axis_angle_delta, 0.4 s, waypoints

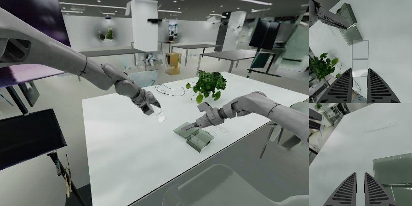R 645 -171 132, 32 63 -71, 60 -71 -37, 23. L 700 12 252, 56 -41 -72, -13 81 -56, 44. Base. Camera 45 24 671, 87 -1 -50, -1 -100 0

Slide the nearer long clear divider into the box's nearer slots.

right position: 1.8 9.6 10.2; rotation: 0.99 0.15 0.02 27.6; gripper: 2.4
left position: 0.0 0.0 0.0; rotation: -0.45 0.88 0.18 0.1; gripper: 4.3
base: 0.0 0.0 0.0
